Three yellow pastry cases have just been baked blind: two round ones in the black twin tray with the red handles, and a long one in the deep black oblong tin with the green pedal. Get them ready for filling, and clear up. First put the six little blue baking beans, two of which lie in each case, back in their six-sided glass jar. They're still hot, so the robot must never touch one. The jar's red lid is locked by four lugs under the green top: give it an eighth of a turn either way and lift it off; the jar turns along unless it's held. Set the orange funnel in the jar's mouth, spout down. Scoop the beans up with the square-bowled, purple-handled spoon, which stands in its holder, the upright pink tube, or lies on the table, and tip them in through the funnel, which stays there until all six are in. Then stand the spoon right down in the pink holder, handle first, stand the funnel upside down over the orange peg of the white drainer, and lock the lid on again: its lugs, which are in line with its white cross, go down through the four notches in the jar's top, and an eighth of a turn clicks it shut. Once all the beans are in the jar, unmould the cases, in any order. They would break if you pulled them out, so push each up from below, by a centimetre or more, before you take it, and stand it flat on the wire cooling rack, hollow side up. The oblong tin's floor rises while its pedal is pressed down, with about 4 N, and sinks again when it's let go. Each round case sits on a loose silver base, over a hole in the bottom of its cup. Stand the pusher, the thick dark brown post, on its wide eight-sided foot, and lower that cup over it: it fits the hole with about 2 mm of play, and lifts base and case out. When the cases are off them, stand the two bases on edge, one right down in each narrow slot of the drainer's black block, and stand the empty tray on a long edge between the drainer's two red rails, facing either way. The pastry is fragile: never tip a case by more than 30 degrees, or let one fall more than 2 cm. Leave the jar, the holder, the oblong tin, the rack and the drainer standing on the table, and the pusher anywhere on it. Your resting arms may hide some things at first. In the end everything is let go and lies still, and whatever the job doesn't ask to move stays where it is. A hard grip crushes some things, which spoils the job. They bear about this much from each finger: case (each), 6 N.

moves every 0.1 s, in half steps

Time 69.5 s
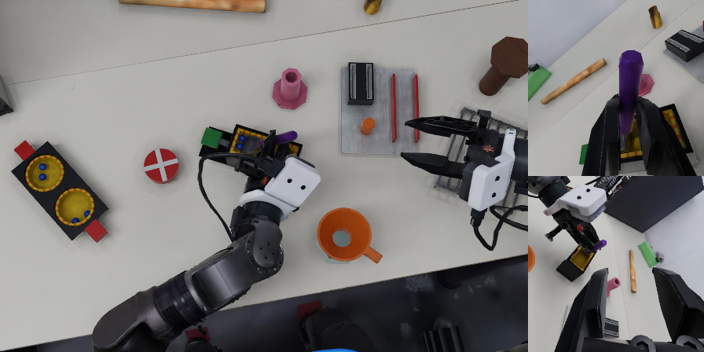C574 R541685315407523529503429570033e587687258 L505714325518526595580552470013e461702259

L502520498513496539490
L504520499513494541490
L505520497515494541490
L504520499515494541490
L500520500515494541490
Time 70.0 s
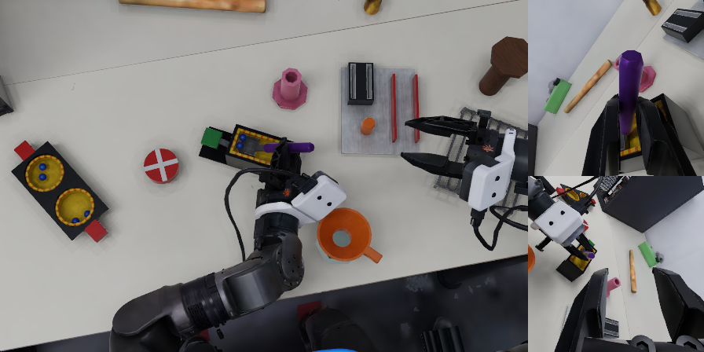C574 R541685315407523529503429570033e587687258 L509718324511521597563574477013e466703261

L500518500513496539490
L494512501510496526490
L489508502505496515490
L489504502503496507490
L489502502
